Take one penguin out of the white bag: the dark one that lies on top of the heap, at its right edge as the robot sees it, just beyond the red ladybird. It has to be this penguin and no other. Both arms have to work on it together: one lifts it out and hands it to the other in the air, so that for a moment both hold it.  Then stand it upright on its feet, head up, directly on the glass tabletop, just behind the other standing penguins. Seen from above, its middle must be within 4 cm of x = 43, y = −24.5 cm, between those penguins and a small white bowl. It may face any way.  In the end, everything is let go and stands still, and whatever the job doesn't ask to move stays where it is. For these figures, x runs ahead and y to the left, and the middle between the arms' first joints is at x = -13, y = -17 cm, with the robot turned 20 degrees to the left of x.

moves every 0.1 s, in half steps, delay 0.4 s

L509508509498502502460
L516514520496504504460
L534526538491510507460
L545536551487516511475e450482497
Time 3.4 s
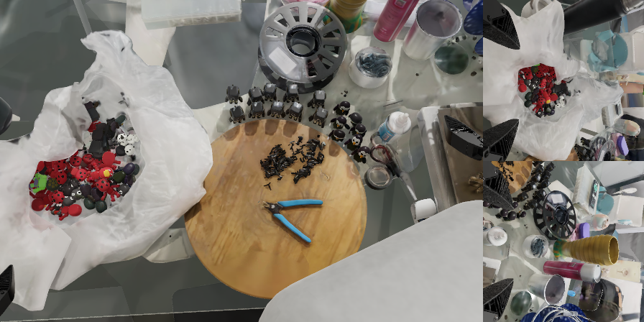C573 R592661323466557575592502540093e598653205 L403665263518561577597500478093e454643162

L562546565478524514489e417476507
L569554570472530519495
L573550574472534519500
L569548570472532519500
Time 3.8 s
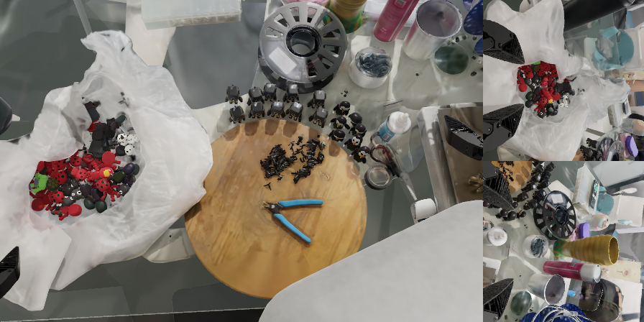C573 R592661323466557575592502540093e598653205 L406669269517565574597503475053e450642163

L563552567472532521500
L565554567472532521500
L561562569472530521500
L561570571474530521500
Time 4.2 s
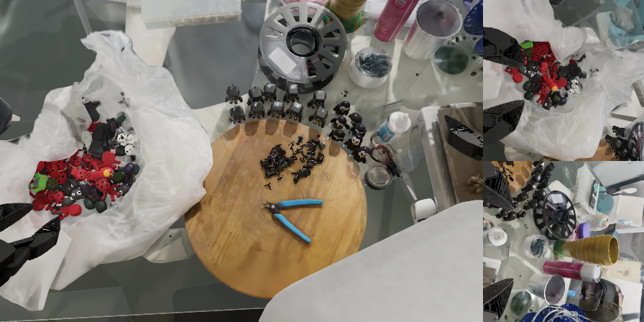C573 R592661323466557575592502540093e598653205 L418679282520580556590508456046e430638172

L542568555480522516500
L528564537487516511500
L514550520493508505500
L509536509
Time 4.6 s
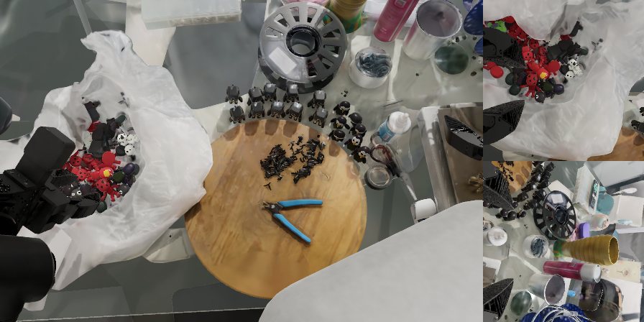C573 R592661323466557575592502540093e598653205 L430691296517592535577510437046e413633196

L502518504
L502506500
hold
hold
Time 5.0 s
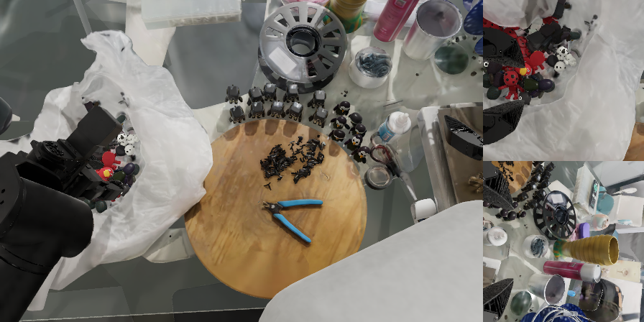C573 R592661323466557575592502540093e598653205 L435703303513596526570509429046e412633211

hold
L502508502
L504514504
L506522505502500498500
L506526505504500498500
L504530502504500500500
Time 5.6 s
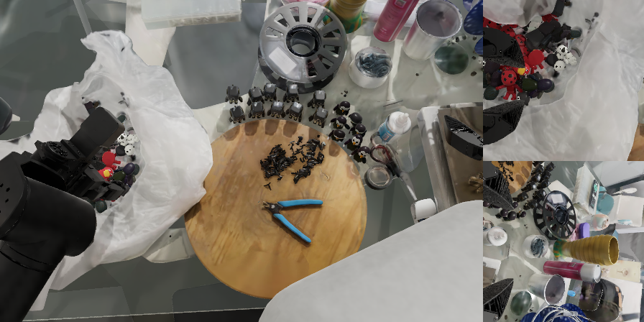C573 R592661323466557575592502540093e598653205 L435704303513596526570509429046e413634211

L506530505
L504526502
L504522502
L500514504
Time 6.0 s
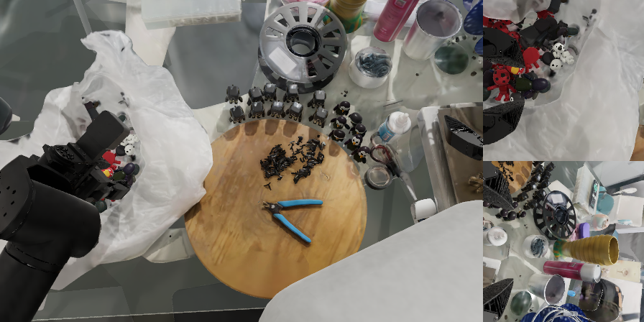C573 R592661323466557575592502540093e598653205 L436708304514595528570510429046e415636211

L502512502
L500506502
hold
hold
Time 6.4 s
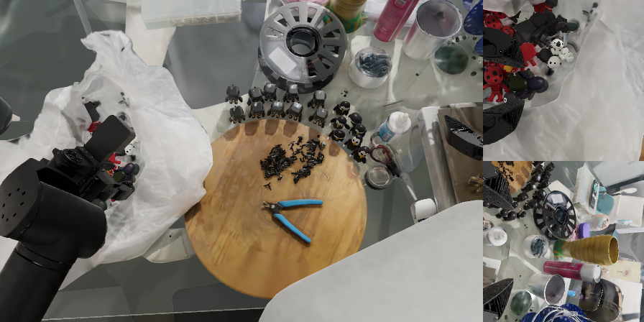C573 R592661323466557575592502540093e598653205 L437713305514595529570511429046e417639210

hold
L498500500500500500460
L498500500500500500460
L498500500500500500463
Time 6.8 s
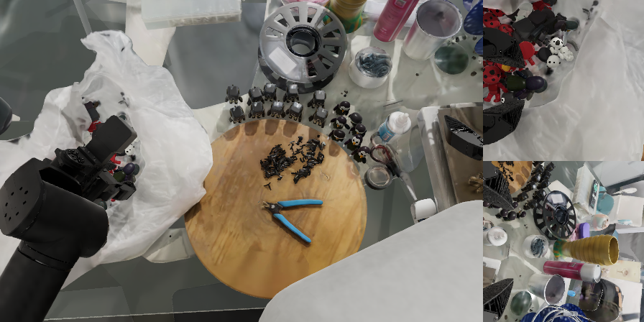C573 R592661323466557575592502540093e598653205 L438714306514595529570511429046e418639211

L498500500500500500463
L498500500500500500463
hold
hold
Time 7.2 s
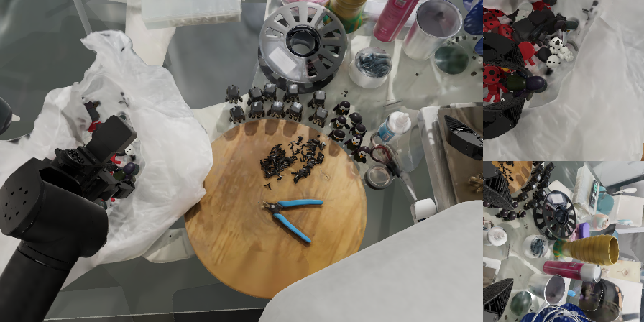C573 R592661323466557575592502540093e598653205 L438714306514595529570511429038e418639211

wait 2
R492502501500496500460 L500488498
R486502503502492502460 L500476498
R470506503502482504460 L502450502502502498490
R463510504501478506464e528492499 L502430504502504496490
R449514507501470506479e542490506 L505402507505510490490
R441518508501464506488 L511382507508516485490
R433520509501460510500 L537386516510518483490
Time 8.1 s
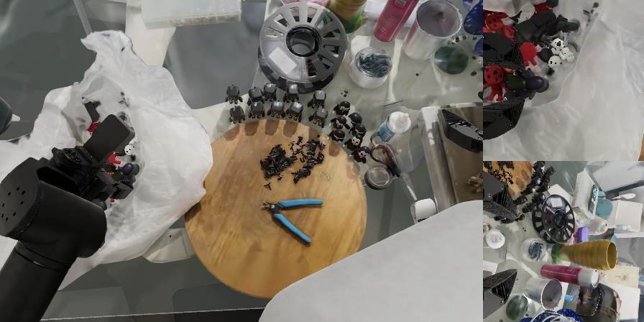C573 R590661324464556574590502543071e598653205 L437712305514595528570511429038e417638211

R430516511503460510500 L564402521508520481490
R432516511503460508500e544490541 L596438528508524477490
R430516511503458508500e545490551 L609464536510524477490
R434518513503460508500 L622490529509526473490
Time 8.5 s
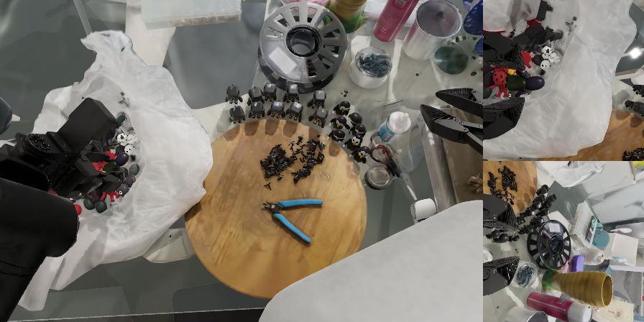C573 R577663325442552563576506565035e605652207 L440692305524593529565507424038e411632211

R428516513503460510500 L623496531509526473490
R428516511503458510500 L619502531507526473490
R430514511503458508500 L621500531507526473490
R430514513503460508500 L619502531507524475490
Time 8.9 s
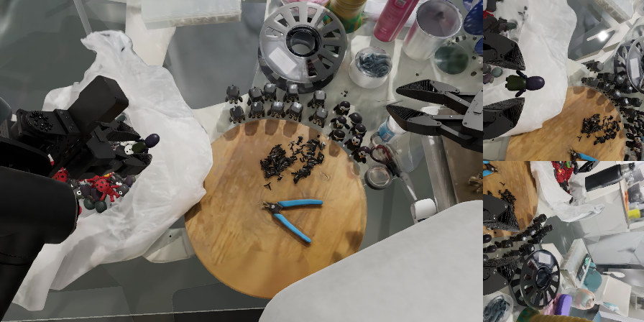C573 R563666327423545544553508584035e612651216 L459680311544585529552502414038e413633216

R428514511503460510500 L624500529507524475490
R429516507503460510500 L624500529507522477490
R429516505503460508500 L622500529506520481490
R438514501501466508500 L602500525504516484490
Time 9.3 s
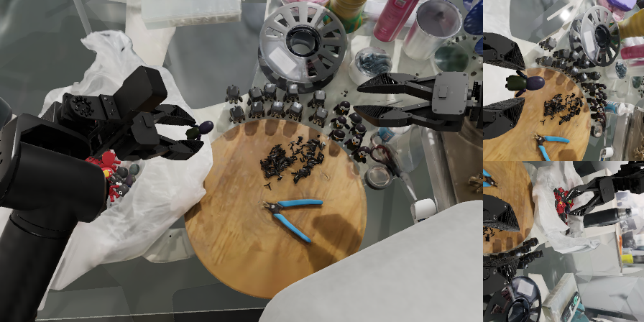C573 R548669329410539520525508597035e613650231 L483680317564573524535500406038e422641222

R450512499501472506500 L582500523503512488490
R468508497502482504500e493484544 L557500516501506494490
R478504500502488502500e503484530 L541498510500504496490
R494506499500494498500 L521498506
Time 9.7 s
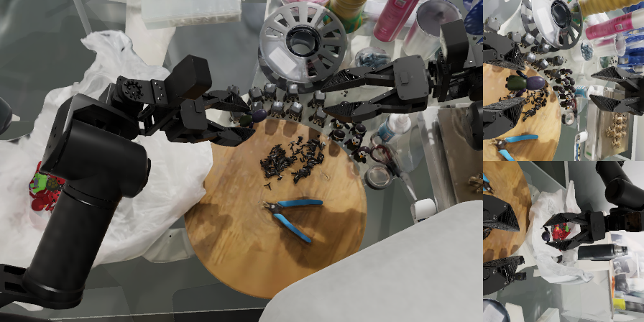C573 R534672329405532494495506600035e608648248 L507680323577561516520500402038e434645231

R496500500 L508498503
hold
hold
hold
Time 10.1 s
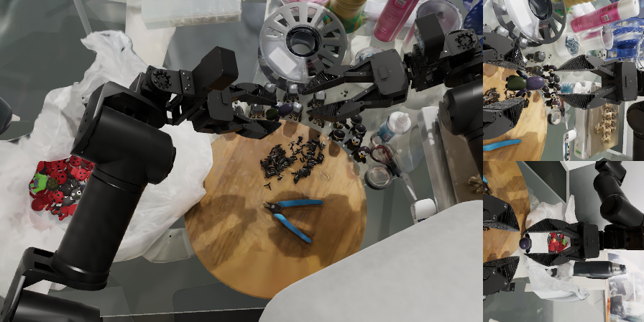C573 R528674328406530482483505598035e605646256 L518680326581557513516500401038e440646236

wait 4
R490504499
R482506498
R470508495498502500500
R464510494496504500500
R467512492e500502498
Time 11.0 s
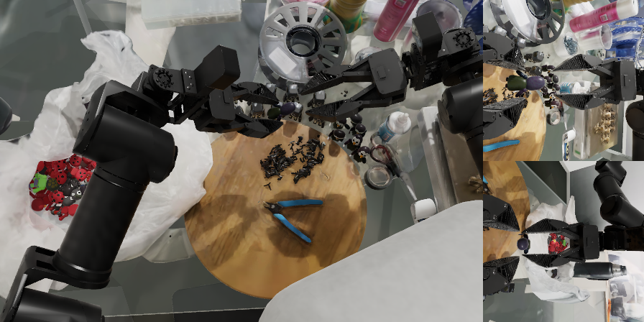C573 R528674328406530482483505598035e605646256 L518680326581557513516500401038e441646237

R475512493e502498500
R485510494
R486504497
R492502499
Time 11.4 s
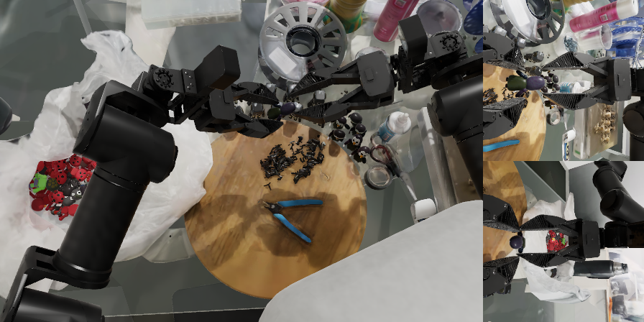C573 R522675328406530483484506599035e603647256 L518680326581557513516500401038e441646237

R496502500
hold
hold
R498502500500500500465
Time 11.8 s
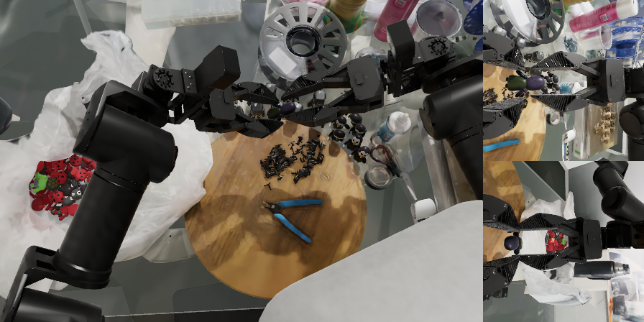C573 R519677327406530483484507599035e603647256 L518680326581557513516500401038e441646237

R500502500500500500465
R500500500500500500475
R500500502500502500481
R500500502500502500481
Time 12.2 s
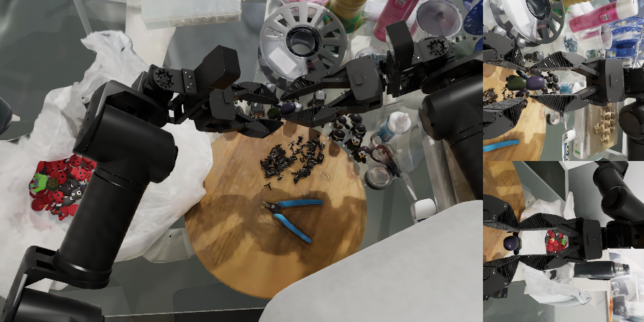C573 R519677327406530483484507598030e603647256 L518680326581557513516500401038e441646237

R500500500500500500481
hold
hold
hold
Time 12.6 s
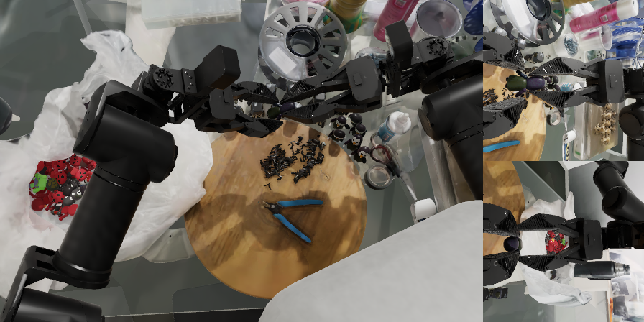C573 R518677327406530483484507599020e603647256 L518680327581557513516500401038e441646237

hold
L502500498500500500514
L502500498500500500514
L500500498500500500512
L498502502500500502506
L498502502
L496502504
L496504504
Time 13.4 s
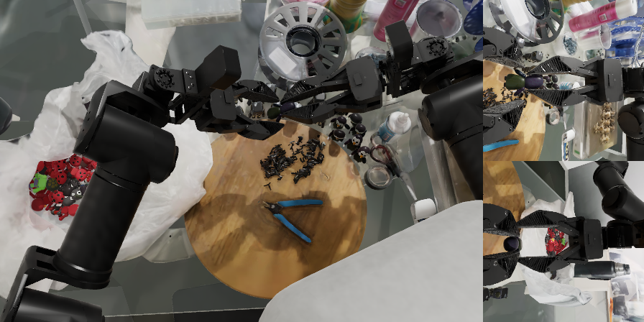C573 R518677327406530483484507598020e603647256 L519680326581557513515500401048e441646237

L496502504
R512496503 L490498503
R524494505500502498490 L482494502
R547496515499504486490 L468482501
R562502521498504478490 L458476498
R583508533500504466490 L446470498
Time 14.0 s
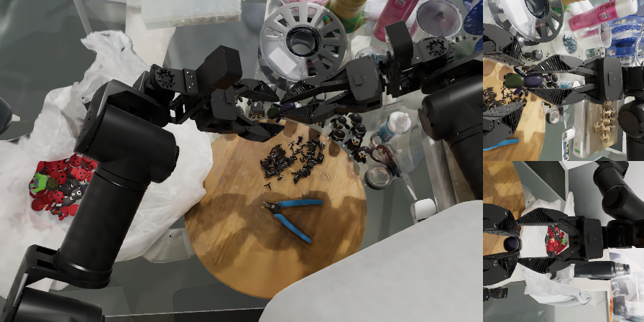C573 R519677327406530483484507598020e604646256 L519680326581557512515500401051e440646237

R594516540501506454490 L440466498
R590516540501506450490 L440464498
R581516535499506452490 L446466498
R577516534499506452490e532448540 L452472499
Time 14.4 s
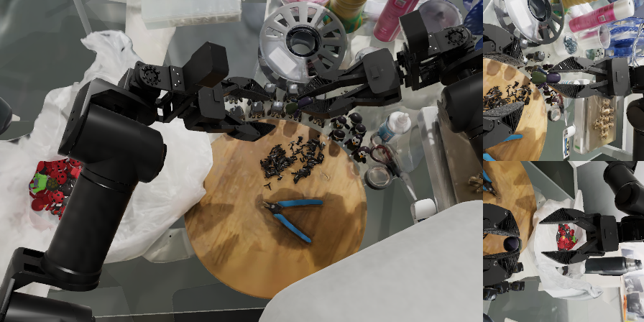C573 R527677329409538484487509599020e608644257 L514677325581557512515500401051e438645236

R579514536499506450490e525444545 L456476499
R581522537500506448490 L462480500
R577530534499504450490 L466482500
R565560529499506452490 L474486501
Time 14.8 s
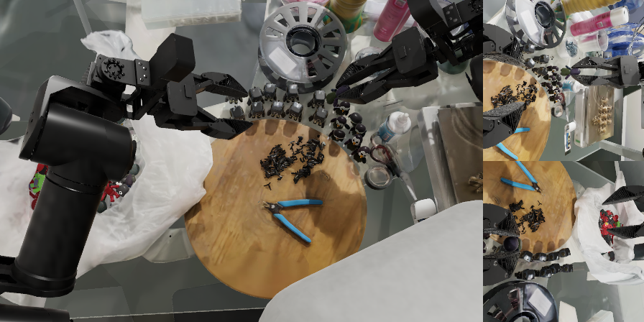C573 R548682338429570488498514599020e617635264 L503669323581557512515500401051e431643234

R554586526497506453490 L478490502
R521588510497502472490 L484494502
R500576502497502486490 L488498503
R498556500499502494490 L494500501
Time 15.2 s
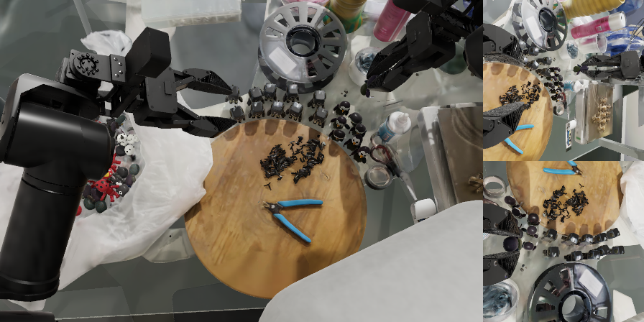C573 R564689346459591491508513599020e618627272 L497664322581557512515500401051e428641233

R494544497 L494500501
R498522498 L494500503
R499510494e502496502 L494502503
R498502498 L496502504
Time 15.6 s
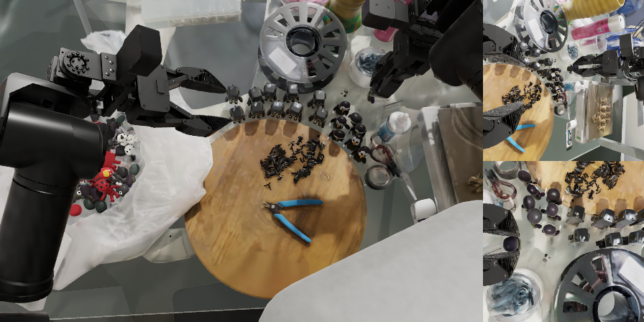C573 R569705349477597491513512598020e611627276 L495663322581557512515500401051e427640232

L496502504
L496502504
L496502504
L496502504
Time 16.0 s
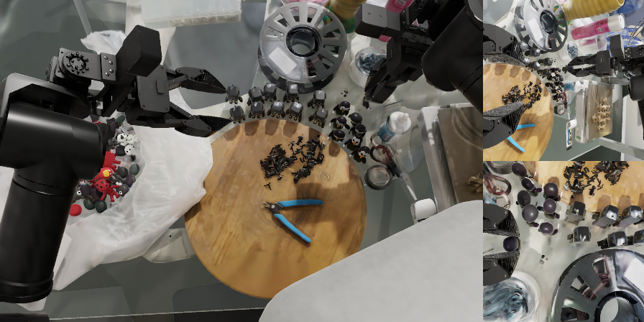C573 R568709348477597491513513598020e609628277 L495663322581557512515500401051e427640232

L496502504
L496500504
L496500502
hold
R500504500
R500508500
R498512498
R496512498
R496512496
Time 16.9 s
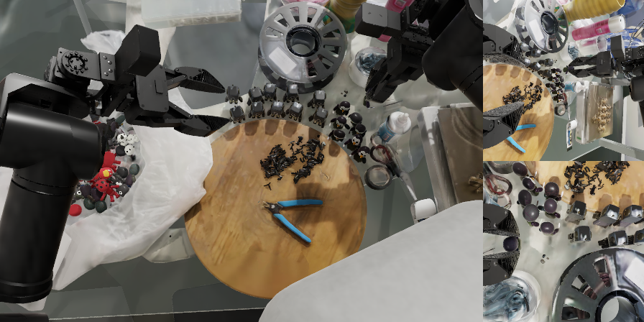C573 R568709349477597491513512598020e609628277 L494663322581558513515500401051e427640232

R496512496
R496514496
R496514496
R496514496
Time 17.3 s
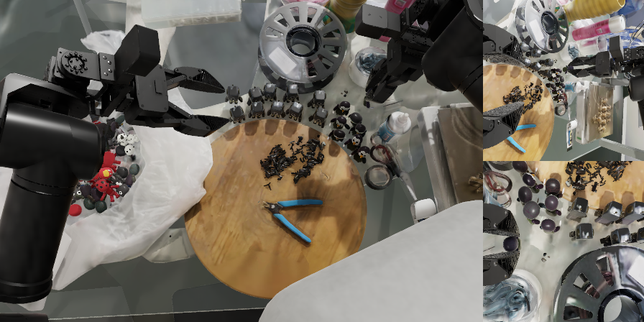C573 R569710349477597491513512598020e609628277 L494663322581558513515500401051e427640232

R496514496
R496514496
R500500500
R500500500
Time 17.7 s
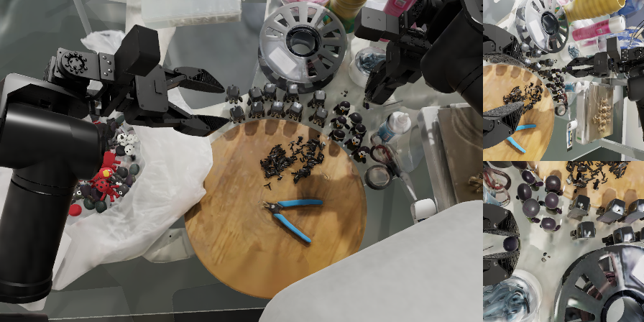C573 R569712349477597491513512598020e608628277 L494663322581558513515500401051e427640232

hold
hold
R496502498
R496502498500500500515
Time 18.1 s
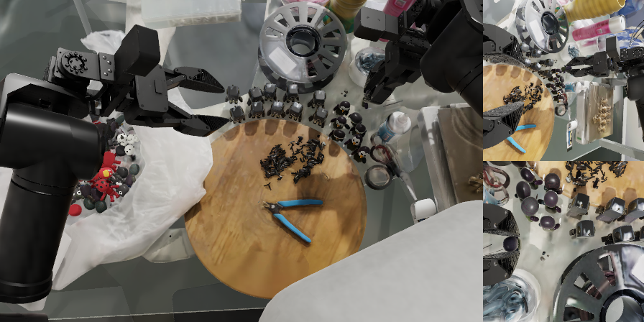C573 R569713349477597491513512598020e608628277 L494663322581558513515500401051e427640232

R498502498500500500515
R498500498500500500513
R498500498500500500505
hold
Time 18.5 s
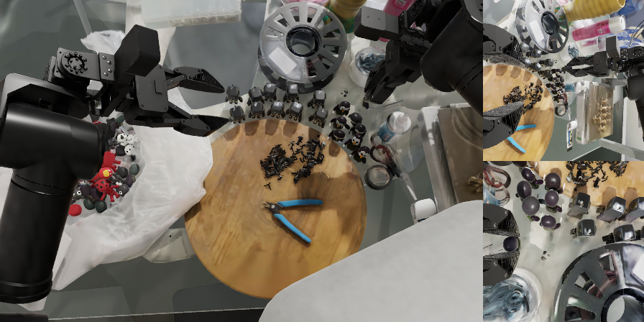C573 R569713350477597491513512598020e608628277 L494663322581558513515500401051e427640232

hold
hold
hold
R504490500
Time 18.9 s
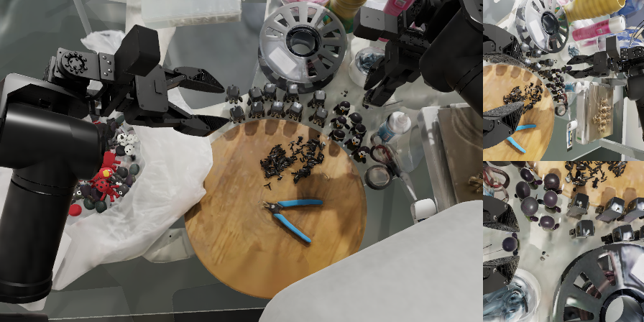C573 R568712349477597491513512598033e608628277 L494663322581558513515500401051e427640232

R506480503
R511462507
R513446509
R517428514
R517420514
R515430514
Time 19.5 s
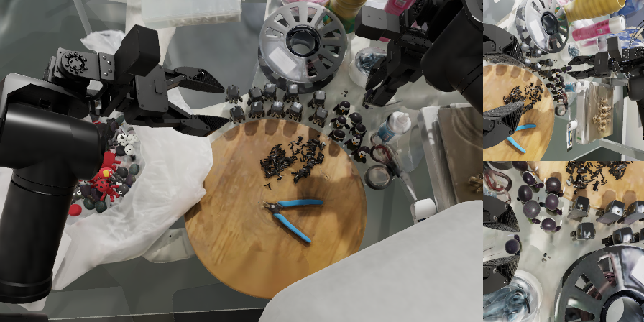C573 R569710349477597490513513598033e609627277 L494663322581558513515500401051e427640232

R511446511
R505472507
R503488506
R502498502
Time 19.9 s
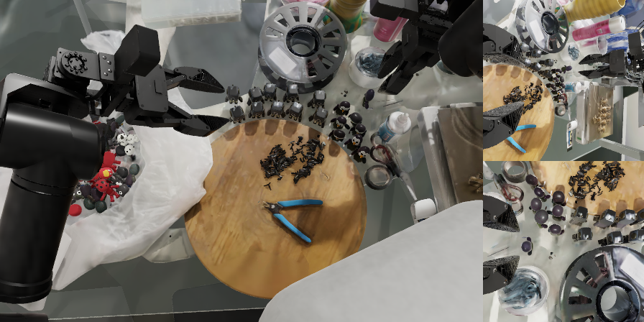C573 R572699350477597490513513598033e613624278 L494663322581558513515500401051e427640232

hold
hold
hold
hold
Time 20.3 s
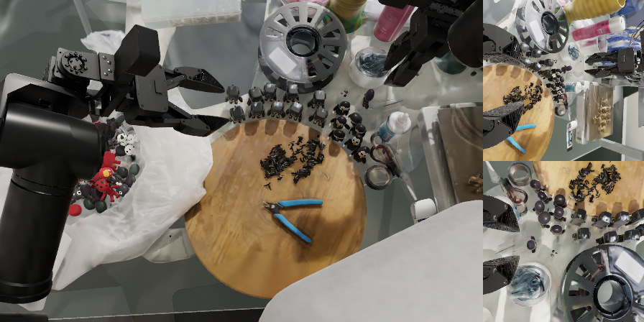C573 R573692351477597491513512598033e615622278 L494663322581558513515500401051e427640232

hold
hold
hold
hold
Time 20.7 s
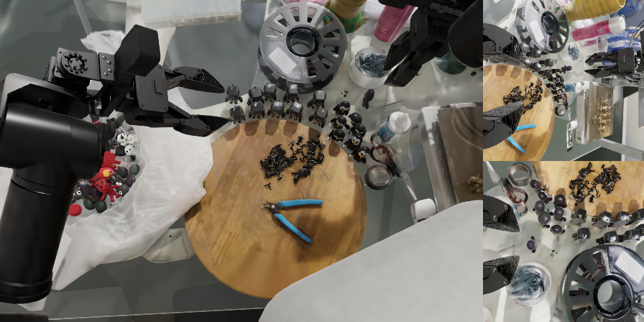C573 R573692351477597491513512598033e615622278 L494663322581558513515500401051e427640232

hold
hold
hold
hold
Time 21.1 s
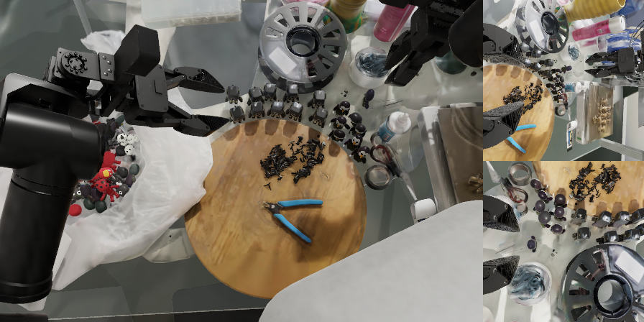C573 R574692351477597491513512598033e615622279 L494663322581558513515500401051e427640232

done
